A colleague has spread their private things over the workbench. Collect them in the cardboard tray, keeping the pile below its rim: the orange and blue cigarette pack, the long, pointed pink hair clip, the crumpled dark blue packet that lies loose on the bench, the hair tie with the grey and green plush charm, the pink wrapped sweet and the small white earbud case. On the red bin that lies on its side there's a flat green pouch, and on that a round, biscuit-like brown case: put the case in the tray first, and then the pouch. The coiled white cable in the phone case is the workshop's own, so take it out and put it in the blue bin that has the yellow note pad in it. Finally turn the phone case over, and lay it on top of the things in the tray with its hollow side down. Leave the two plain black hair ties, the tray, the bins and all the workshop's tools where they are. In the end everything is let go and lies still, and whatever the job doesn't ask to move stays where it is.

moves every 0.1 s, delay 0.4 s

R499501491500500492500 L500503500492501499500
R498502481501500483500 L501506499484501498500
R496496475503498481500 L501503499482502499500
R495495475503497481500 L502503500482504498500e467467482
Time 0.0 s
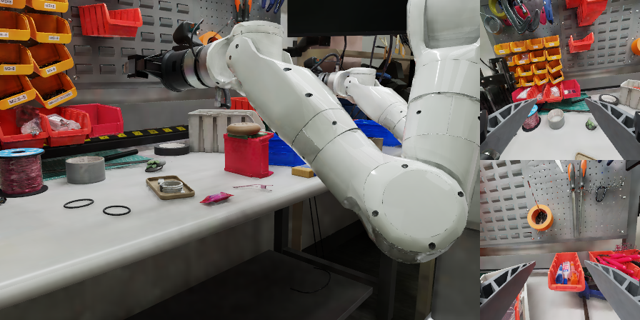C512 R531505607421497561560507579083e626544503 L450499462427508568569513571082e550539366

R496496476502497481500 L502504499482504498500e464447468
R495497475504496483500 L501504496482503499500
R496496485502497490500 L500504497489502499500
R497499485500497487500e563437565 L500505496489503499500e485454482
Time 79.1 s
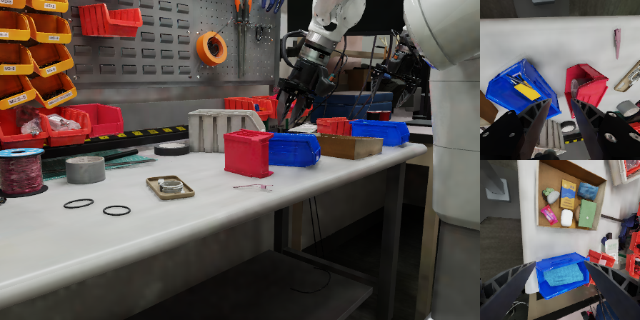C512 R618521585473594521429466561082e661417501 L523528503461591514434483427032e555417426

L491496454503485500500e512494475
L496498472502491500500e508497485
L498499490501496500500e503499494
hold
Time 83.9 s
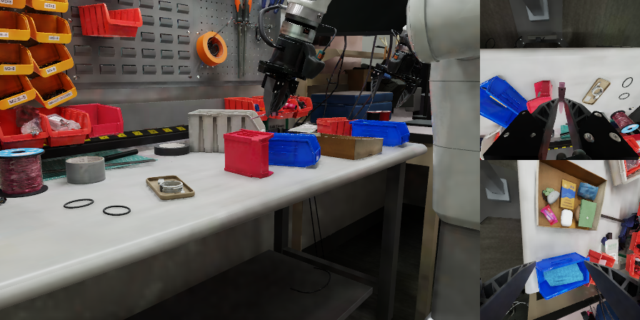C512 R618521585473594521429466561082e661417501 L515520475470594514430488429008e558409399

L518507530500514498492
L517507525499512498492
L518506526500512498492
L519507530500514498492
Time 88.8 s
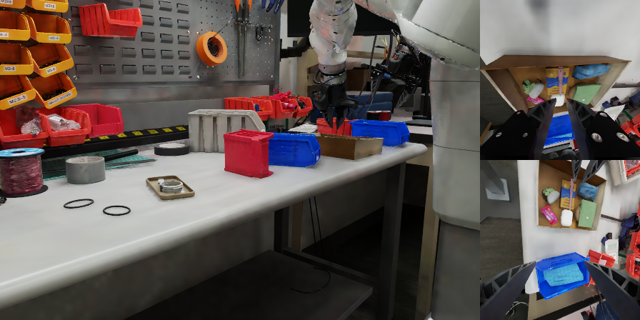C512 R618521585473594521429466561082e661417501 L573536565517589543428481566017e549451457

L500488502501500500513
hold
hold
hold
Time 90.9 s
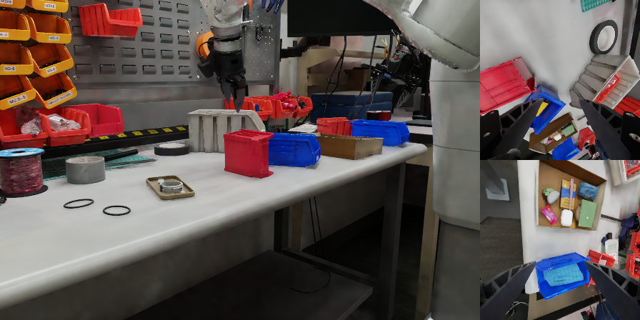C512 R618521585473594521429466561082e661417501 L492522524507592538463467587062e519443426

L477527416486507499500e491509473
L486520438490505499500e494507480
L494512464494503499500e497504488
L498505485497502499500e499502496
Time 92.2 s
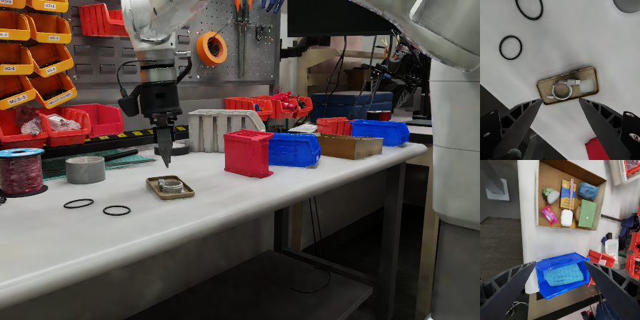C512 R618521585473594521429466561082e661417501 L463544458509600501486500599062e509450402

L500515499
L500507499500500500472
L500503499500500500472
L500501499500500500483
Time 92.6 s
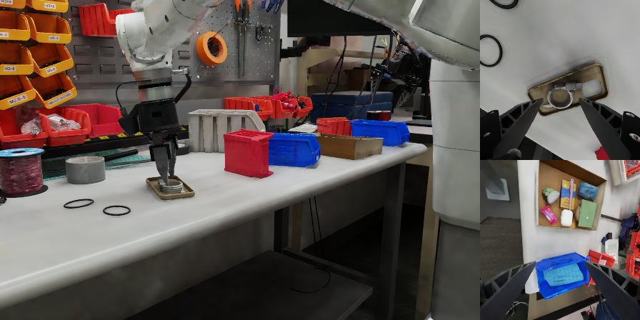C512 R618521585473594521429466561082e661417501 L464554459513599500497500600062e507456406

L499501499500500500486
L499501499500500500486
L500501499500500500486
L500494499
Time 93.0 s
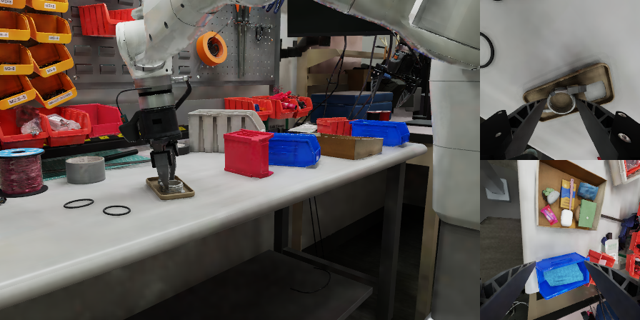C512 R618521585473594521429466561082e661417501 L464556459513599500498500600048e506457407

L500487499
L499473500
L499464501
L498474503
L498490503e503493502
hold
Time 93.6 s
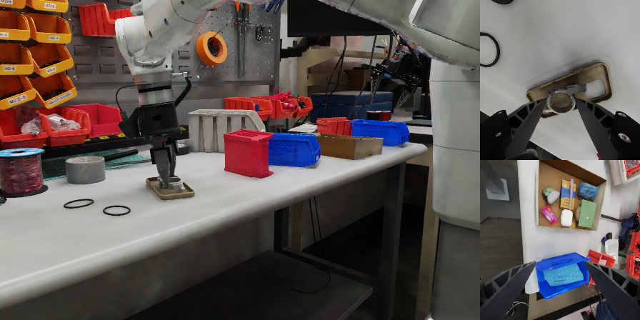C512 R618521585473594521429466561082e661417501 L464553458514599500498501600048e507456406

hold
hold
L500498501
hold
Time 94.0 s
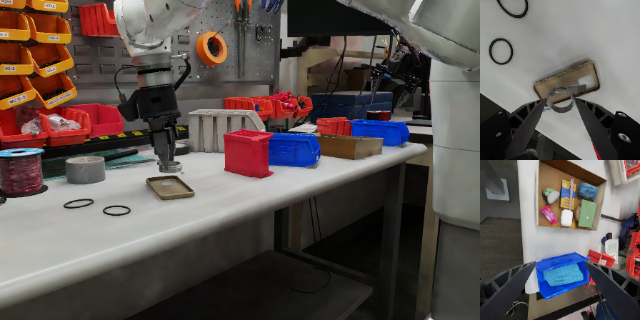C512 R618521585473594521429466561082e661417501 L464546459514599501498500600048e508453406

hold
hold
hold
L503480504501495502490
L507459508502490504490
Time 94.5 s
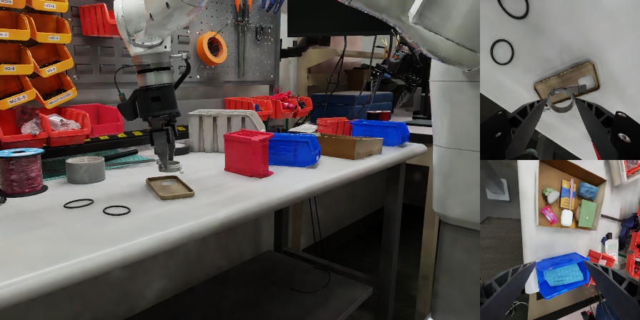C512 R618521585473594521429466561082e661417501 L464545459513599500498500600048e508451406

L516456520503488505490
L525466527503488504490
L529482530503491503490e517474504
L526490528503492502490e515478508
L523496521501493502490
L522497522502493501490
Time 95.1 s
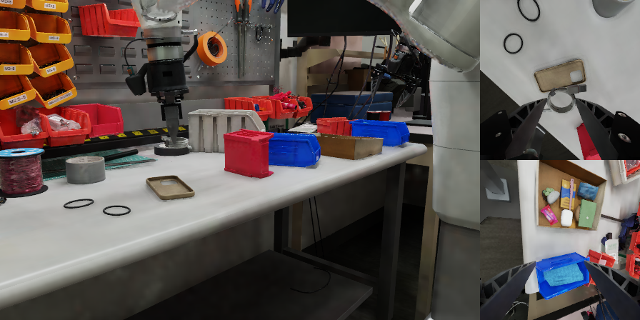C512 R618521585473594521429466561082e661417501 L468532464508600505483497598048e512444403

L525497525502492501490
L524497525502492501490
L525496525502493500490
L524496526502492499490
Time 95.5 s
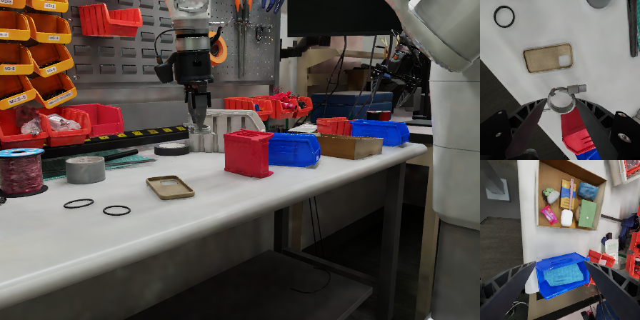C512 R618521585473594521429466561082e661417501 L479528475505599509471492595048e517436405

L524496526502493499490
L524496526502493499490
L524496526502492499490
L523497525502493499490
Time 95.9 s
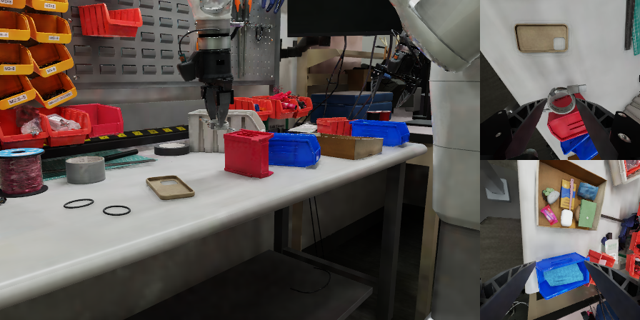C512 R618521585473594521429466561082e661417501 L489527485503599513460490591048e520433408

L524497525501493499490
L525497526500492498490
L524497526501493498490
L522497526501492498490
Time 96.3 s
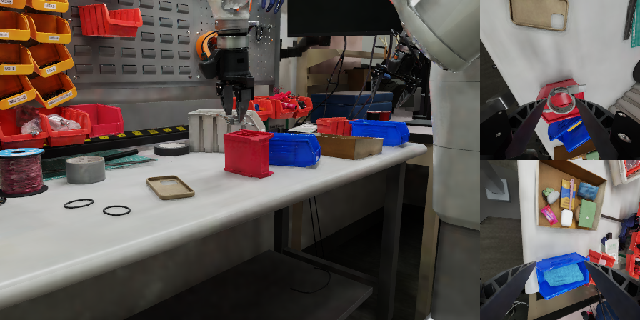C512 R618521585473594521429466561082e661417501 L498525496503599516449488585048e523431414

L523497527500492498490
L523497526499493498490
L523499526499492498490
L524501527499492498490
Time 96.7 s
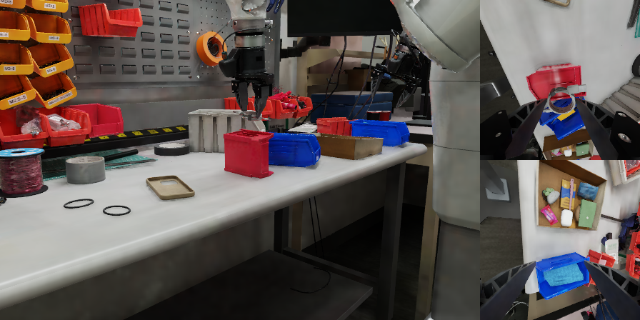C512 R618521585473594521429466561082e661417501 L508524506504598517440489579048e526431420

L523502526499492498490
L521509524499492498490
L520516523498492498490
L520520521498492497490
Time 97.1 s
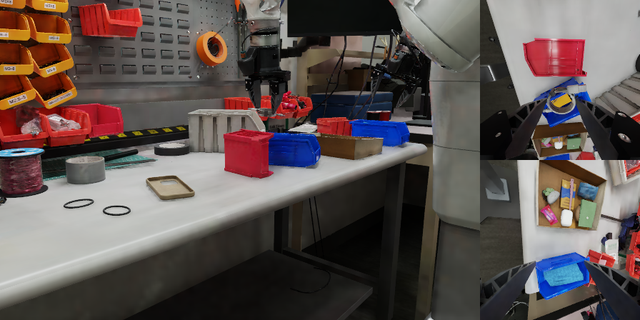C512 R618521585473594521429466561082e661417501 L518523516505599516431492572048e530432429

L514526516498492498490
L508532511498492498490
L508534508497492498490
L505535504498495499490
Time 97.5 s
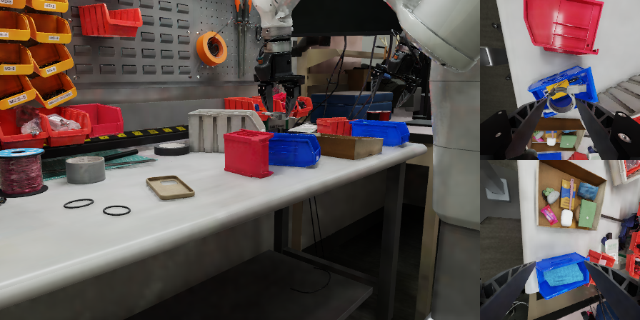C512 R618521585473594521429466561082e661417501 L527527526506599514423496563048e534437439

L502536502
L501529499499499499490e500510507
L501520498e502506505
L496516498
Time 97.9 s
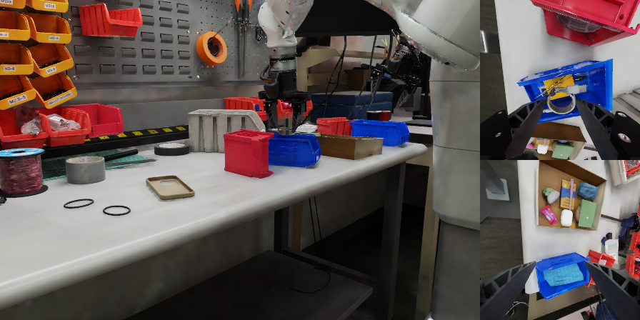C512 R618521585473594521429466561082e661417501 L531538531507599513416499555048e535444445

L498510499500499501514
L500505498499499500509
L499501499500500500506
hold
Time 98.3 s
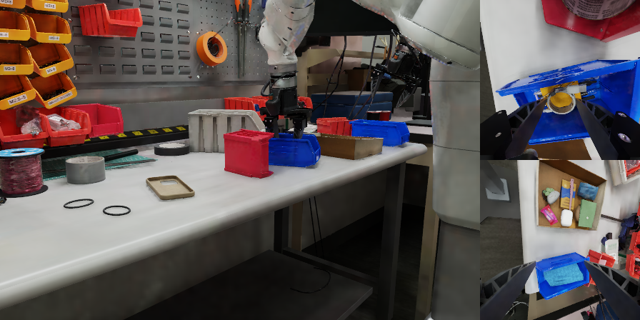C512 R618521585473594521429466561082e661417501 L532548531508599512416500554048e534448448

hold
hold
L500492500
L500483500
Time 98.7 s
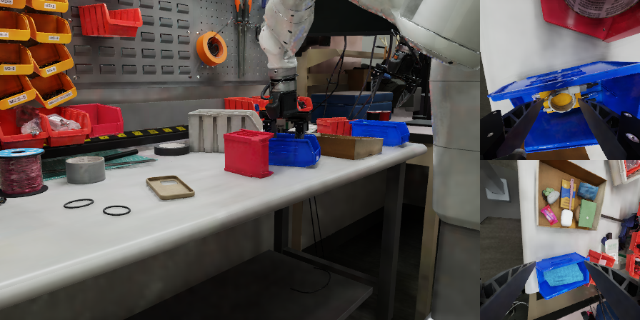C512 R618521585473594521429466561082e661417501 L532550531507599512416500553058e534449448

L499470501
L498462501
L498457502
L499457502
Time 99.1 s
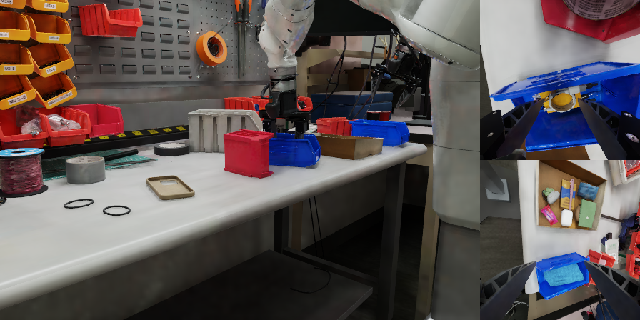C512 R618521585473594521429466561082e661417501 L532548530508599512416500554058e534448447

L499457502500500500525
L498457502500499501525
L496474502501499501515
L497490501
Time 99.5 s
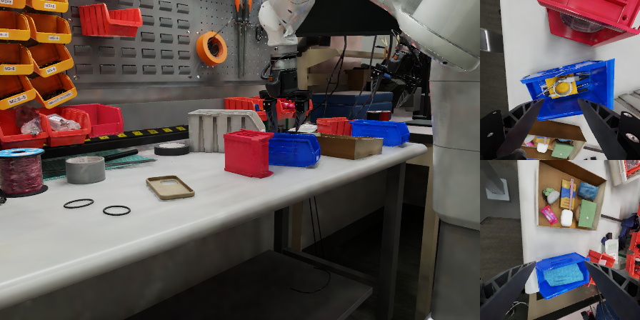C512 R618521585473594521429466561082e661417501 L532534530508599512416501554058e537442446

Le504498501
Le505498502
hold
hold
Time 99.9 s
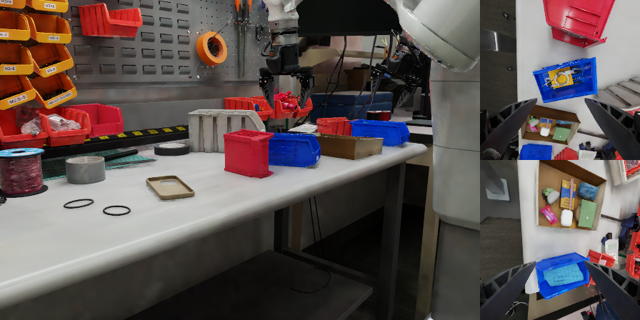C512 R618521585473594521429466561082e661417501 L532521531508599512415500553082e541438445

hold
hold
L490501497500497501500e499499498
L462503487501490502500e491495489
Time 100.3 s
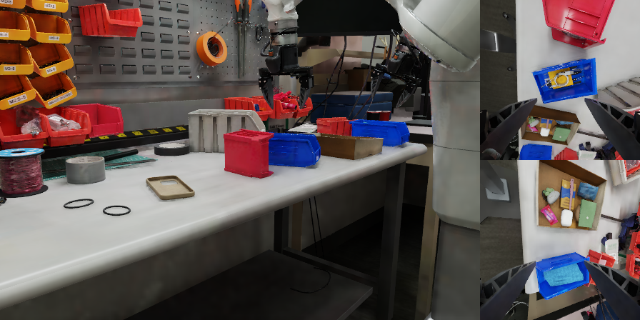C512 R618521585473594521429466561082e661417501 L531521531508599512415500553082e542437445

L425505470502479502500e481491477
L395509447502470502500e474489465
L383515423501463502500e471489457
L387522402499460501500e472490452
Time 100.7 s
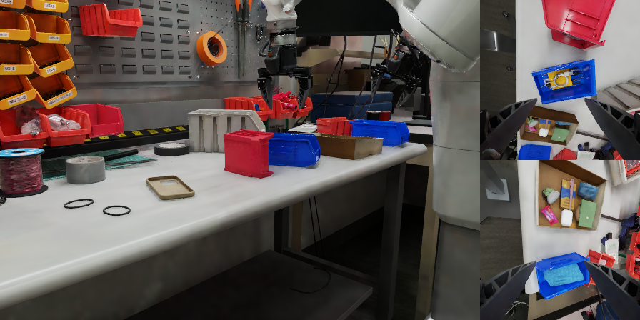C512 R618521585473594521429466561082e661417501 L528521530507599513414500550082e540436443

L404527389498460499500e475493451
L428530390498463497500e480496454
L454527407498470497500e486498463
L477518441498482497500e492500477
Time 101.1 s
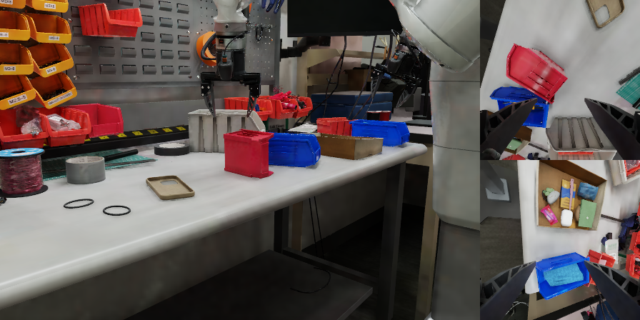C512 R618521585473594521429466561082e661417501 L488526507498598518400497508082e531433430

L493507475499493498500e497500491
L499501496
hold
hold
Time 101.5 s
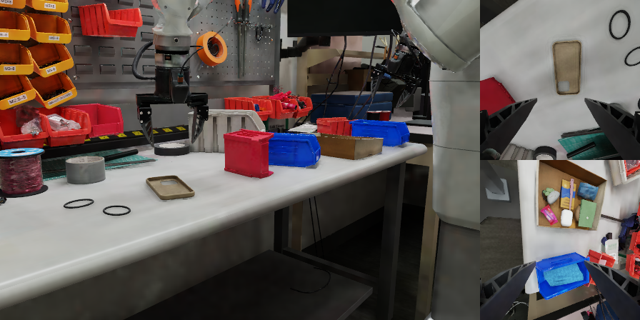C512 R618521585473594521429466561082e661417501 L461536468494599513407499463082e523431414

hold
L498514500502500501500
L497529500503499502500
L501534496502498501500
L502535497
L501535499
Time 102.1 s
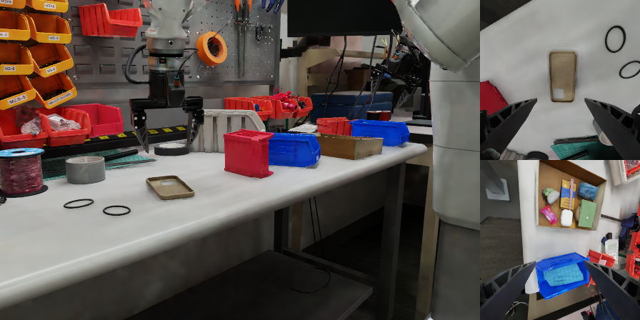C512 R618521585473594521429466561082e661417501 L460538465495599513409500459082e522431412

L502524499
L502515500
L500511501
L500509500501500500476
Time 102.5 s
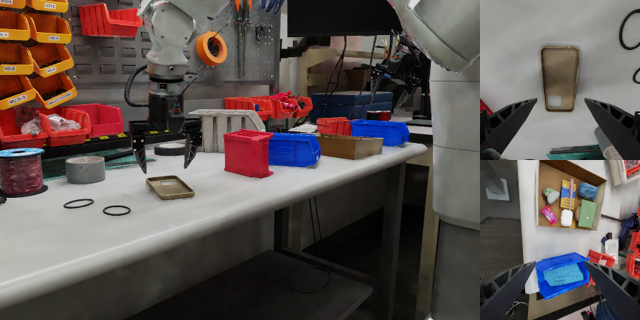C512 R618521585473594521429466561082e661417501 L459550465491598516409499458082e519435411

L500504500501500499476
L501501500500500499486
L500501500500500500487e502499504
L500501500500500500487
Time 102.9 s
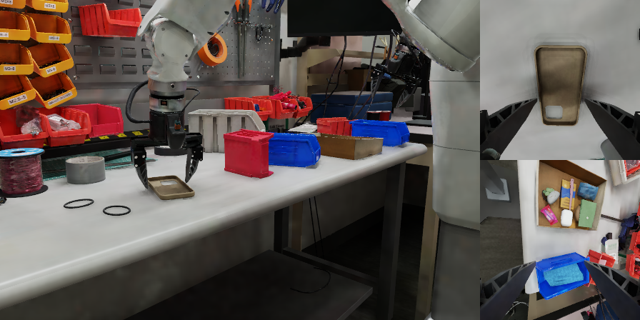C512 R618521585473594521429466561082e661417501 L459557464492598516409499458077e517438412

hold
L501494500
L501486500
L499472500
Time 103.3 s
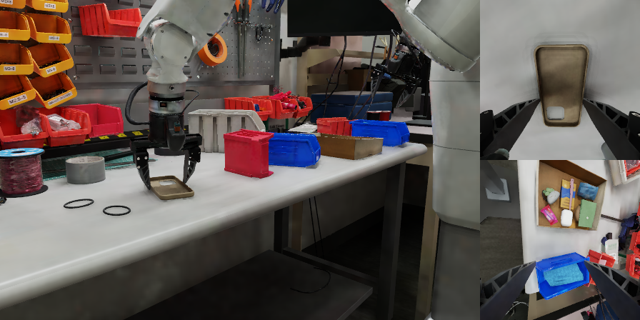C512 R618521585473594521429466561082e661417501 L459557465492598517409500458072e517438412

L498464500
L497475501
L497490502
hold
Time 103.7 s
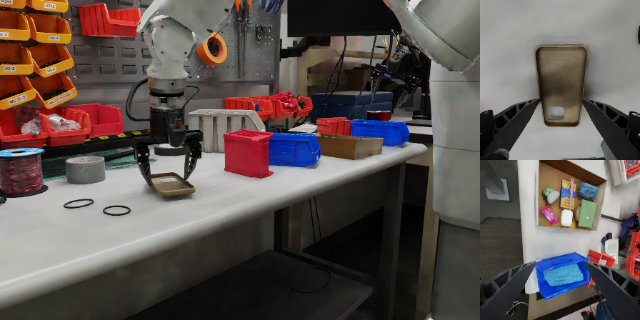C512 R618521585473594521429466561082e661417501 L460554464493598516409501458072e518437412

hold
R489498489495499502500 L507493504504504497490
R477496479489498505500 L514487507508508494490
R477496482490497505500 L512486507508508495490
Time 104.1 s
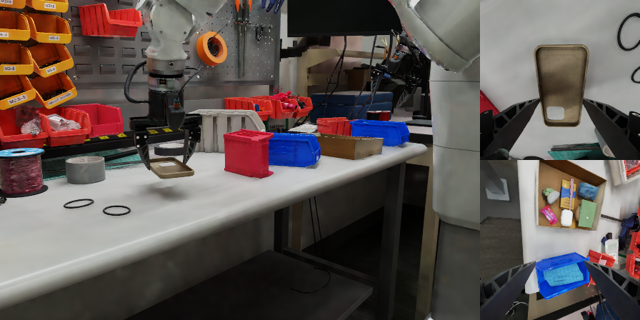C512 R618521585473594521429466561082e661417501 L460546465493598517409500458072e520434411

R478496483491497505500 L513486508508508495490
R474495478489497506500 L516485510509509495490
R477495481491498505500 L513486509509507496490
R477496481491498505500 L515486509509508495490
R474496478489497506500 L517485510510509495490
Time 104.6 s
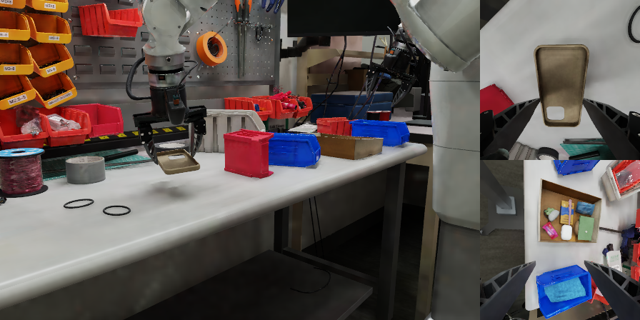C512 R611520578467594508429469563082e661418503 L465543467502597526406511468072e520433406

R478496481490497505500 L512486509509507496490
R478496481490498505500 L514485509510507496490
R474495478489498506500 L516484510511509496490
R478496481491497505500 L514487508510508496490
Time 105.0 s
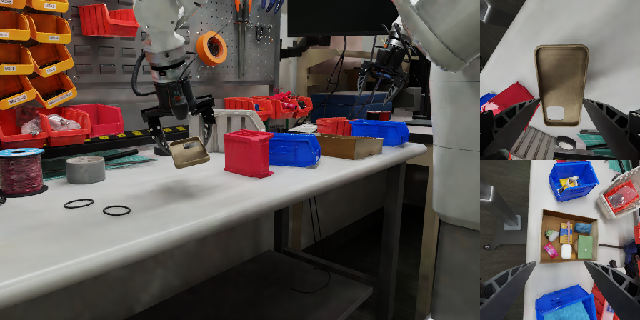C512 R601518569460591493429473566082e661420507 L471538470513592537404521482072e519433401

R478496481491497505500 L514487508510507496490
R474495478489498506500 L516486509511507496490
R477496480490498506500 L514487508510507497490
R478496480490498506500 L515487508511507497490
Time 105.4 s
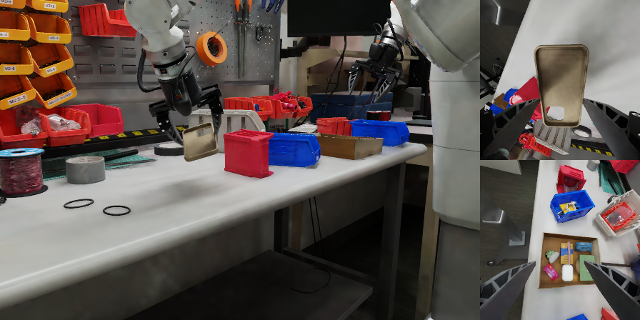C512 R591516560453586478429478567082e661423512 L478532473524585547404529496072e518435397

R475495478489497506500 L517485509512507497490
R478496481491497505500 L516488507510506497490
R478496480491498505500 L516487508511506497490
R475495477489498506500 L517486509513507497490
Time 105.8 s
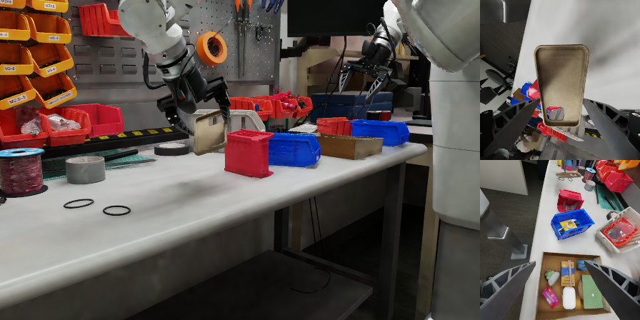C512 R582514552447577465429482568082e661426516 L483527476533576556406533510072e516437392

R478496479490498506500 L515488508511506497490
R478497479490498506500 L516488508511505497490
R475496477489497506500 L518485509514506497490
R478497479490497505500 L516488507512505498490
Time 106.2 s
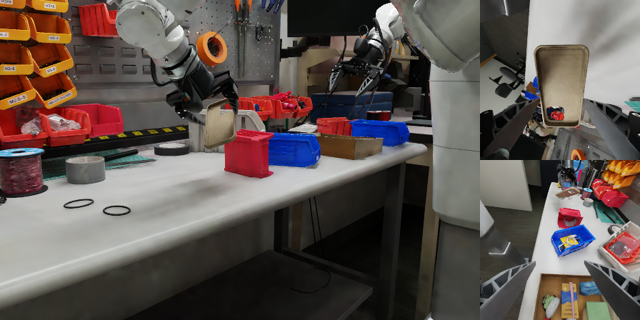C512 R573512545443569455428485568082e660430521 L489522479540567563408534522072e515439389

R478496480490498506500 L516488507512505498490
R475495477489498507500 L518485509514505498490
R478496479490498505500 L516488507511504498490
R478497478490497505500 L516487507511504498490
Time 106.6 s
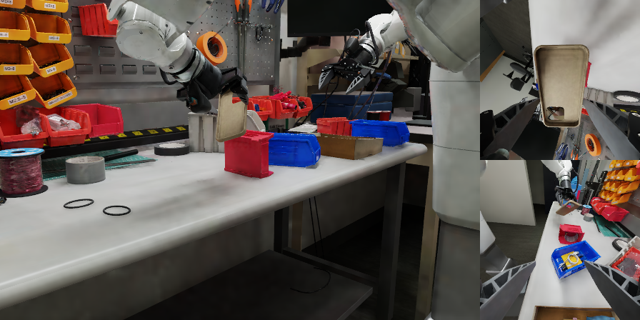C512 R564510536439555443427489567082e658435526 L495516482548553570412532536072e513443385

R475496476489497507500 L517485509514504498490
R479497480490498506500 L516488507512504498490
R479496480490498505500 L516488507512503498490
R475495478489498507500 L517485509515503498490e495516493
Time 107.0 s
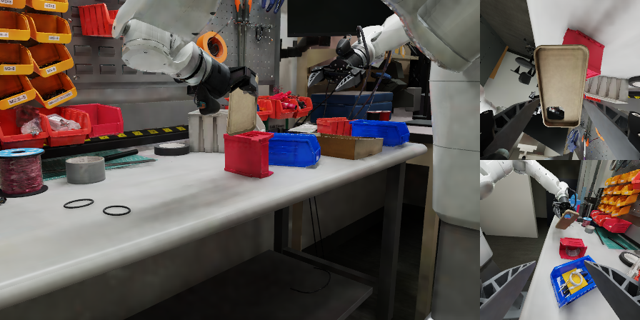C512 R553508527437540434426493567082e654441532 L502511486554538575416526547072e512446382

R478497480490498506500 L516488507512503498490e495515494
R478498479490498505500 L516488507512502498490
R477496479490498506500 L516486508514502498490
R479497480491498505500 L515489507512502498490
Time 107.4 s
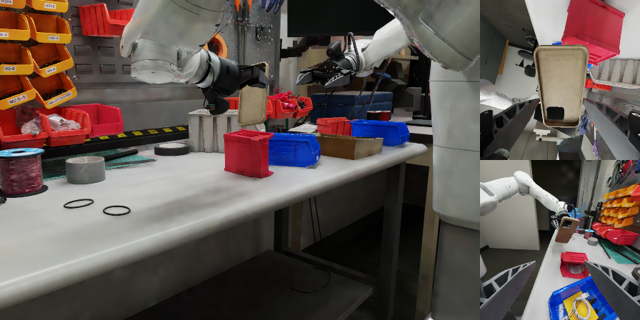C512 R544506518436523427424495565082e649446536 L508505489558522578419518555072e510451380

R488499489495499503500 L509494504506501499490
R490499491496499503500 L507494503506500499490
R489498491495499503500 L507493504507500499490
R490499490495499502500 L508494504506501499490
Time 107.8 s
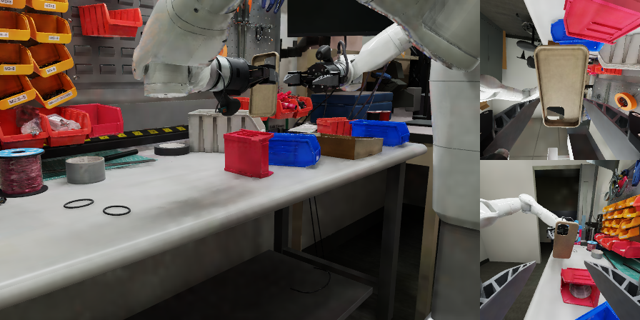C512 R535504510436507423423498564082e641452540 L514500491561506579421509560072e509456378

R492499492496499502500e496511504 L506495503505500499490
R493498493497500502500e498511503 L506496502504500499490
R493498495498500502500 L505497502503500499490
R495498494498499502500 L504496503503500500490
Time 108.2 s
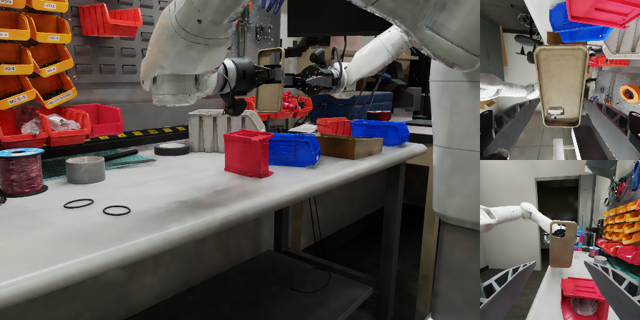C512 R530503506437499422422499563082e636455542 L517498493561499579421505561072e508458379

R494499495497499502500 L504496502504500500490
R494499495497500502500 L504496502504501499490
R496500497 L503498502
R498499498 L501499501
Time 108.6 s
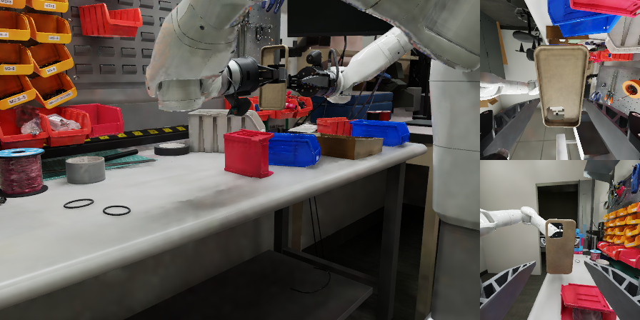C512 R528503503437495422422500563082e635458543 L519496494562495579421503562072e507459379

Le500503497
Re503504501
Re503504501
hold
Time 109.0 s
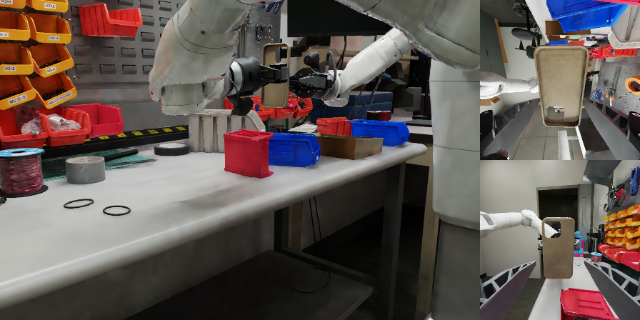C512 R526503502438491422422500562082e633460543 L520495494562491578422501562072e507460380

hold
hold
hold
R495500492
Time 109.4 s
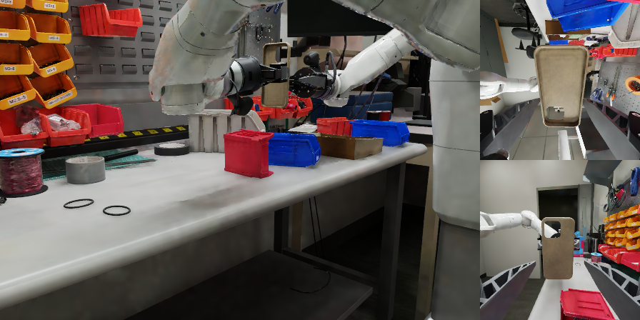C512 R526502502438491422422500562082e633461543 L520495494562491578422500562072e507461379

R492501486
R492500483
R493500487
R496500492
R497500493
R496500493e500505501
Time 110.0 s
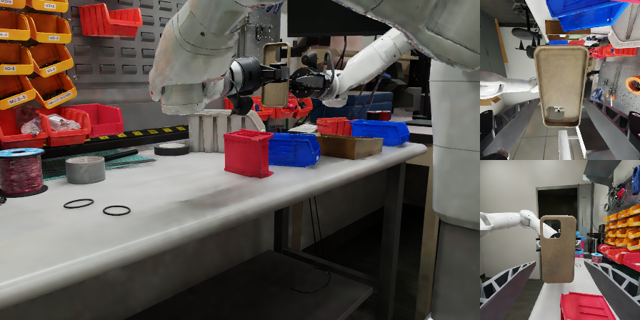C512 R523503498438491422422500563082e632461543 L520495494562491578422500562072e507461379

R496499493e500505501
R495498495
R495499494
R496500493
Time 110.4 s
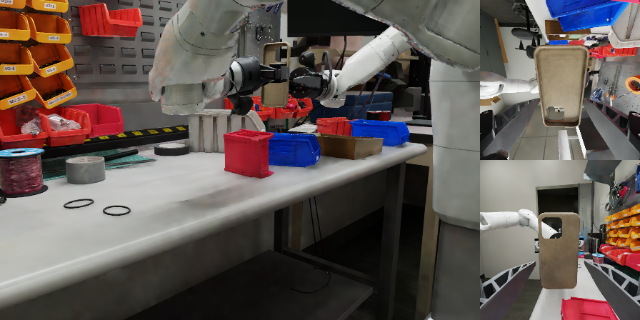C512 R521503495438491422422500563082e630460543 L520495494562491578422500562072e507461379

R498500496500499500476
R500500498500499500476
R500499500500500500486
R500499500500500500487
